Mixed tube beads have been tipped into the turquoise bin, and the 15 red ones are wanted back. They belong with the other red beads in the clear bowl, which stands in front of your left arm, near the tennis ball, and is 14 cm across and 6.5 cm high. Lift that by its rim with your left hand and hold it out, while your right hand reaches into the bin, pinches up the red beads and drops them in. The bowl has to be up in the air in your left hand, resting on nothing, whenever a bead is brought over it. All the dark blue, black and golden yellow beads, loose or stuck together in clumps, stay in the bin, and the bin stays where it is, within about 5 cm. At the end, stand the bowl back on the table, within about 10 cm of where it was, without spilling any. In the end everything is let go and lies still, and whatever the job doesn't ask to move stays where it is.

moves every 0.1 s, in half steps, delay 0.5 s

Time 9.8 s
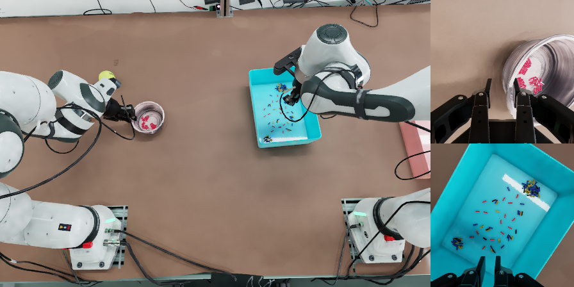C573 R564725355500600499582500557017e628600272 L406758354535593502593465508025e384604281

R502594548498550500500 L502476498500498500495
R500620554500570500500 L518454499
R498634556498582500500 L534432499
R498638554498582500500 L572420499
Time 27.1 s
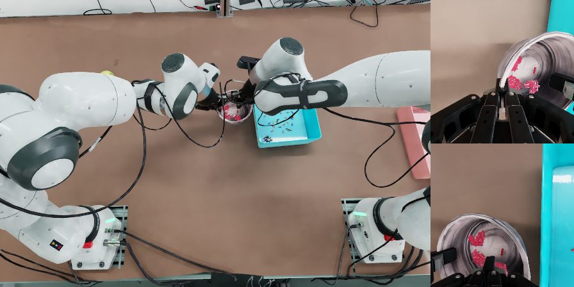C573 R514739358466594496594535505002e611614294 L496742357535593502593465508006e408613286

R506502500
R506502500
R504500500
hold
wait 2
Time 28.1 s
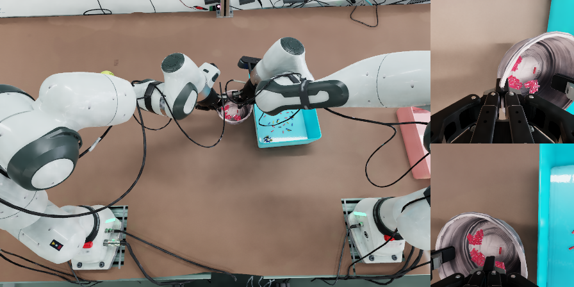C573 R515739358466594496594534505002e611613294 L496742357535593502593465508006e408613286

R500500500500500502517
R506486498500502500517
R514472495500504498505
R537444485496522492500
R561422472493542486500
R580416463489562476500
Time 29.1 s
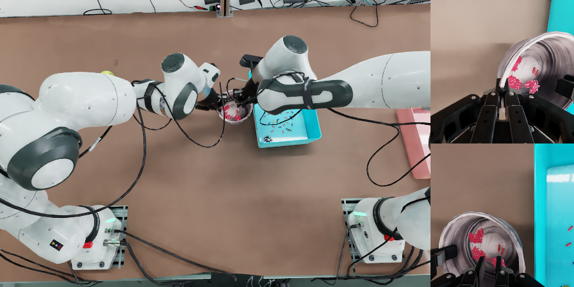C573 R517735358466594496594534500019e613611291 L496742357535593502593465508006e408613286

R608534458491584464500
R599584466495568470500
R591622472497552476500
R567648483501532484500
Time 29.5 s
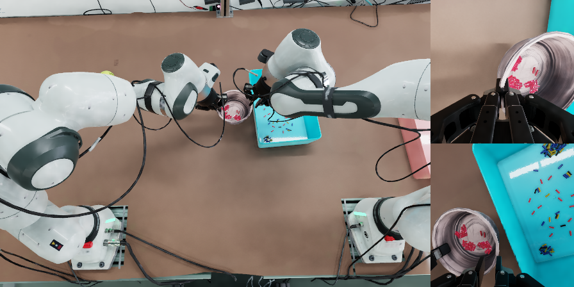C573 R529723352478598499591520464019e619604279 L496742357535593502593465508006e408613286

R542662494502518490500
R518652503504508494500
R502640510504504496500
R491614514
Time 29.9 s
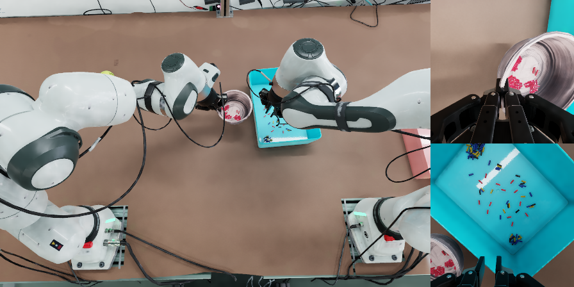C573 R544728344493600498572503430019e623602275 L496742357535593502593465508006e408613286

R487590516
R485566513
R485548515
R483534517
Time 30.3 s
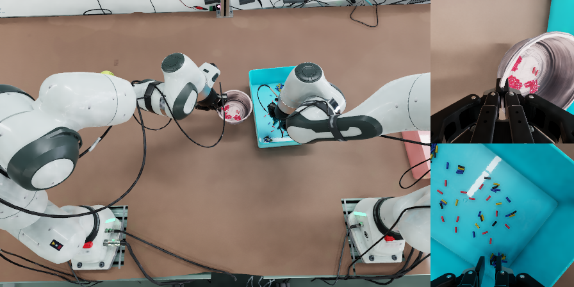C573 R553749340497600498564500423019e619604280 L496742357535593502593465508006e408613286

R483528517
R483526517
R483526517
R483526517
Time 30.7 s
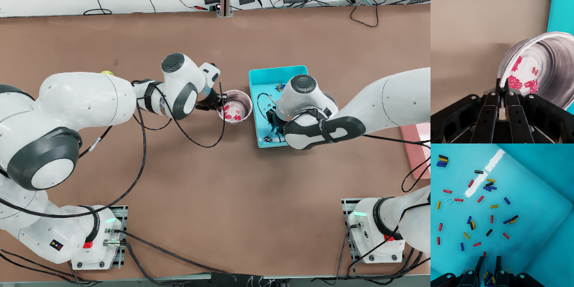C573 R554761340497600498563500423019e614609287 L496742357535593502593465508006e408613286

R483524517
R483522517
R483520517
R483518515
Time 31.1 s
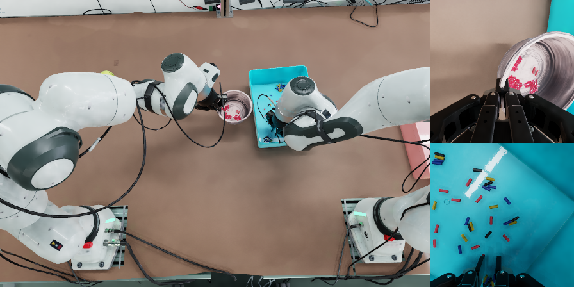C573 R554763340497600498563500423019e613610289 L496742357535593502593465508006e408613286

R483518513
R488514510
R494508506
hold
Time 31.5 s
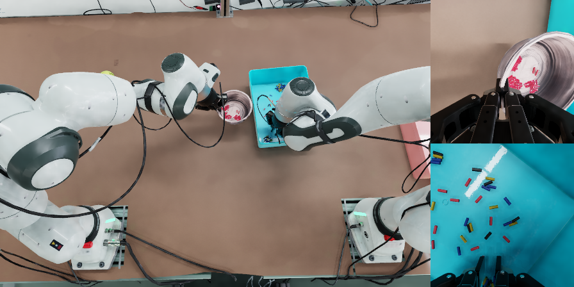C573 R554764340497600498563500423019e612610289 L496742357535593502593465508006e408613286

hold
hold
hold
hold
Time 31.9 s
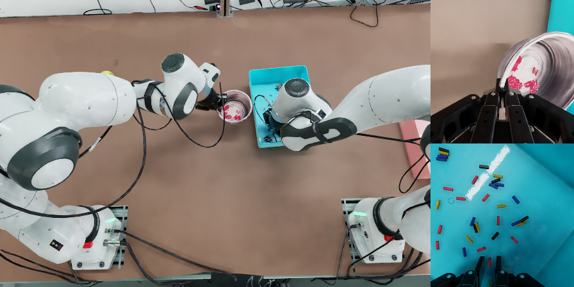C573 R552766342498600500563501423019e610612291 L496742357535593502593465508006e408613286

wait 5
R504500498500500500481
R504500498500500500481
R504500498498500500481
R502500496
R502484496
R502468496
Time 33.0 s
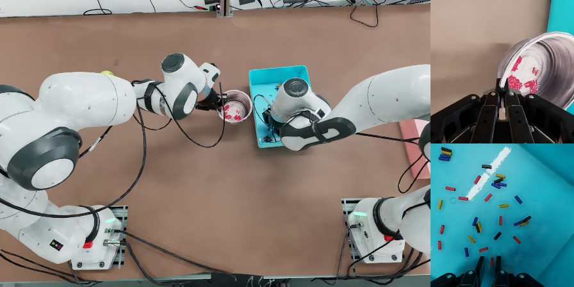C573 R551767342498600500564501423019e610612292 L496742357535593502593465508006e408613286

R500428496
R498388498
R484340501498498510498
R474308503497498518498
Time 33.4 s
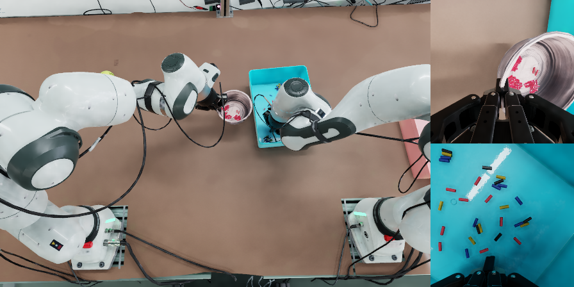C573 R552767343498600500563501423002e610612291 L496742357535593502593465508006e408613286

R452302508497498528498
R437308514497498534498
R407352524495496536498
R383394533495496538498
R364462543493494536498
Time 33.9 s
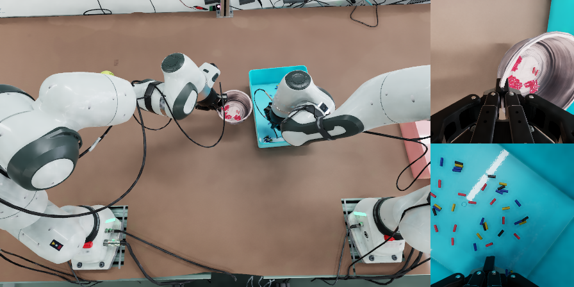C573 R551755344498600500563501422002e614608286 L496742357535593502593465508006e408613286

R352514548493494534498
R364556549493496528498
R378580545493496522498
R407572534493496516498
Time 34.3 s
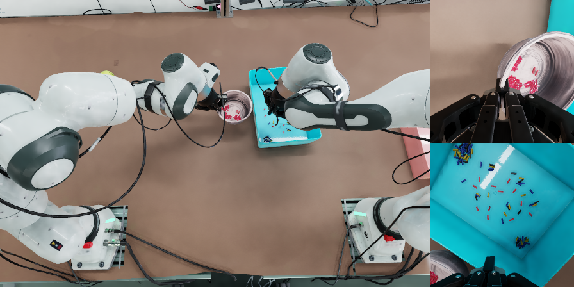C573 R542730349483599501561511422002e622602276 L496742357535593502593465508006e408613286

R429552525495496514498
R447518514496496512498
R462494507498498510498
R468478501498498510498
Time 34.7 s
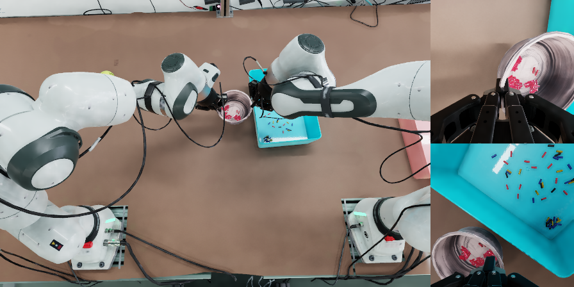C573 R526730354471596499560518422002e617606283 L496742357535593502593464508006e408613286

R472474497498498510498
R474478495498498508498
R476480493498498508498
R482482495498498508498
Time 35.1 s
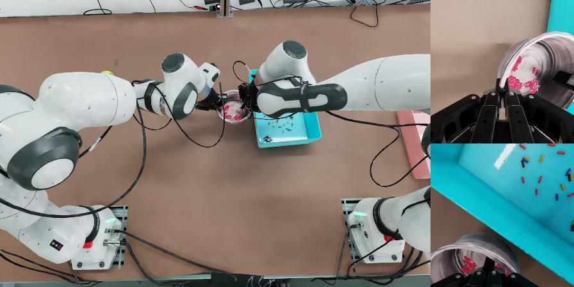C573 R519742358469595498560518422002e610613292 L496742357535593502593464508006e408613286

R490488496
R498492498
R504496500
R504498498
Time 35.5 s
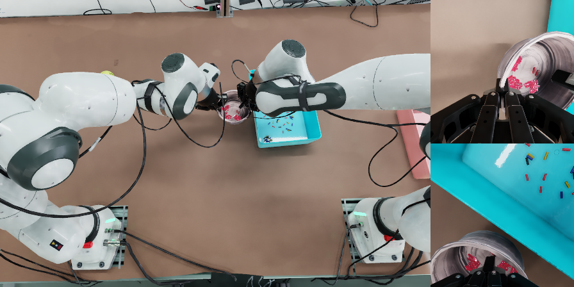C573 R517741359467594498560519422002e610613293 L496742357535593502593464508006e408613286

R504498498
R502498496
R502498496
R502498496
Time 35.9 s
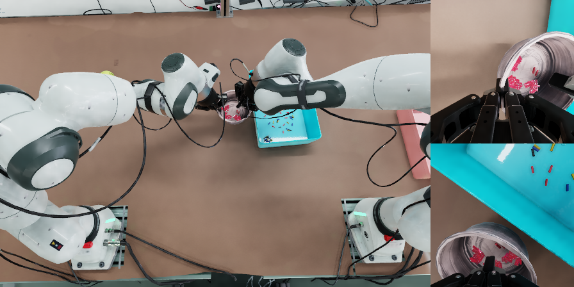C573 R515739358464593497560520422002e610613293 L496742357535593502593464508006e408613286

R502498498
hold
hold
hold
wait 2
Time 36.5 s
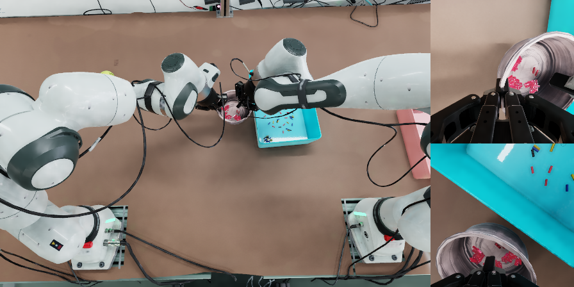C573 R515739358464593497560520422002e610613293 L496742357535593502593464508006e408613286

R502500498500500498514
R502500498500500498514
R510486500500502498514
R518474501
R546446504498516492500
R574422507497530484500
R606416508493552474500
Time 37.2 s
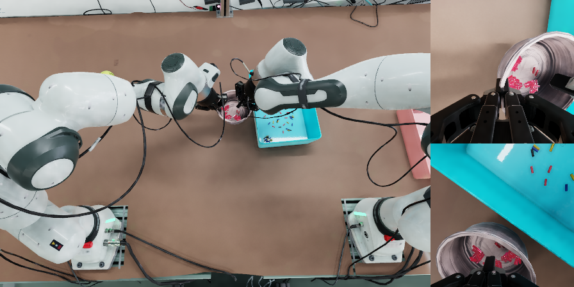C573 R515739358464593496560520423008e610613292 L496742357535593502593464508006e408613286

R628420509493566466500
R640448505494576460500
R644476502496578460500
R646524500496576460500
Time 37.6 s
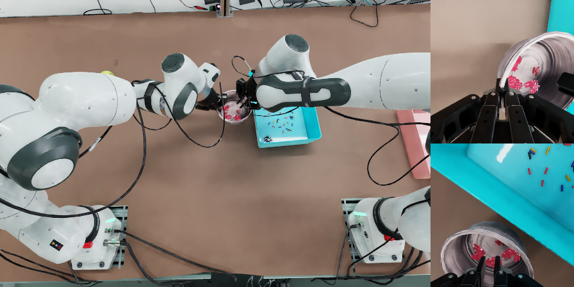C573 R517735359465594496558518421016e612611290 L496742357535593502593464508006e408613286

R648560498495570462500
R634604495499550472500
R620632493501530482500
R590646494504514490500
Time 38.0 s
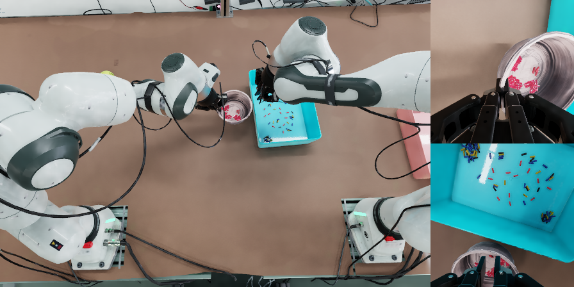C573 R535723360479598499531506405016e619605282 L496742357535593502593464508006e408613286

R568654497506506494500
R542642502506502494500
R526630507506500494500
R512604512506498496500
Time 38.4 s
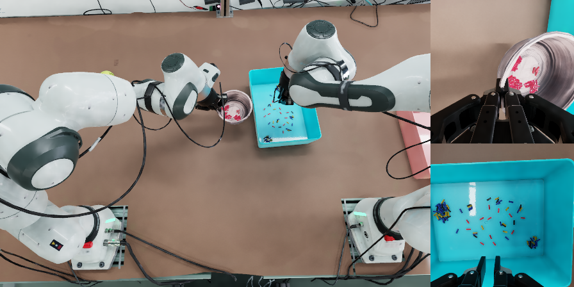C573 R556730358495600498500498400016e623603279 L496742357535593502593464508006e408613286

R503584518506496496500
R501562518506496496500
R499548520506496496500
R497536520506496498500
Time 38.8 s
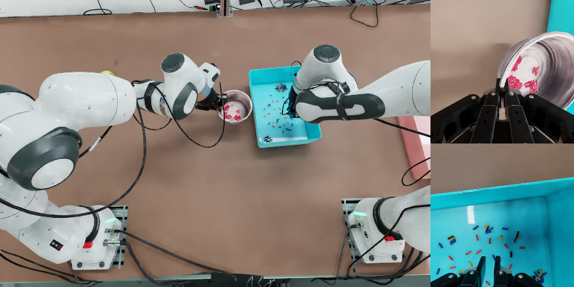C573 R567750355497600498494497400016e621605284 L496742357535593502593464508006e408613286

R497528522506496498500
R497526522506496498500
R497526522506496498500
R497524520506496496500
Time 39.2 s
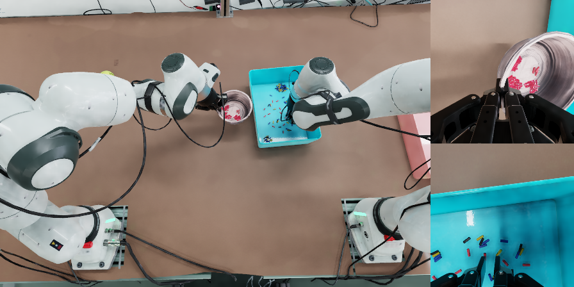C573 R568761354498600498493497400016e616609290 L496742357535593502593464508006e408613286

R497524520506496496500
R497522520506496496500
R495520522506496498500
R495518522506496498500
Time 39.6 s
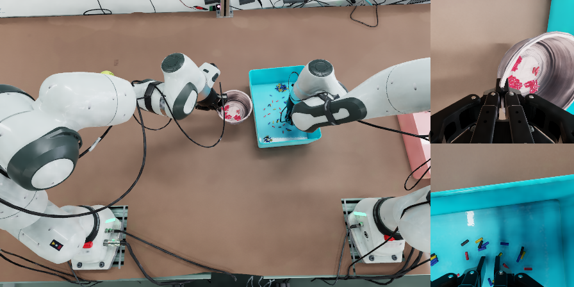C573 R568763354498600498493498400016e615610292 L496742357535593502593464508006e408613286

R495518520506496498500
R497516518
R496514512
R496508508
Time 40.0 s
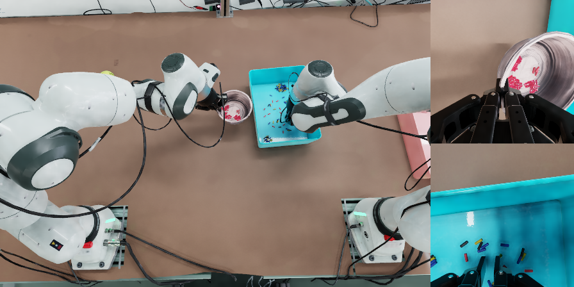C573 R568764354498600498494498400016e615611292 L496742357535593502593464508006e408613286

R496502504
hold
hold
hold
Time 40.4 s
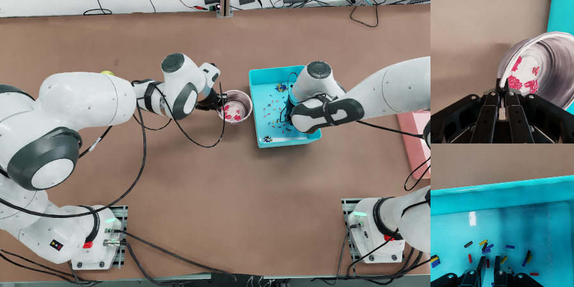C573 R568766356498600500496500400016e614612293 L496742357535593502593464508006e408613286

hold
hold
hold
hold
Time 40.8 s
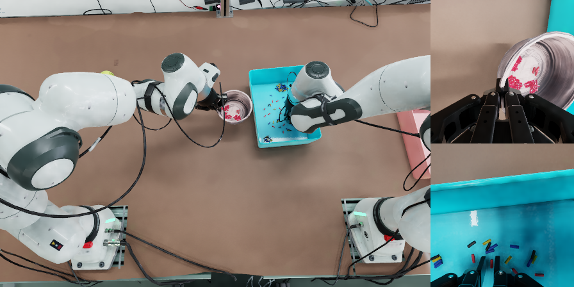C573 R568767357498600501495501400016e614612294 L496742357535593502593464508006e408613286

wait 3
R500500496500500500484
R500500496500500500484
R500500496500500500485
hold
R502484500
R502470500
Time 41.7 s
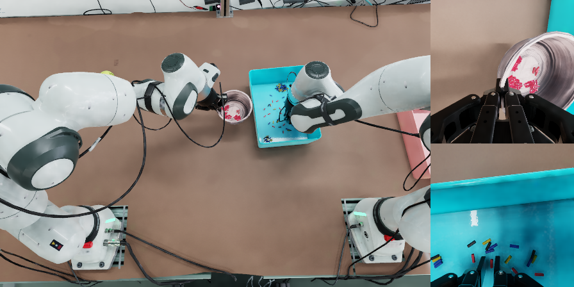C573 R568767357499600501495501400016e614612294 L496742357535593502593464508006e408613286

R498434502
R494398502
R484354503
R476326501
R454318498498500504498
R438324498498500508498
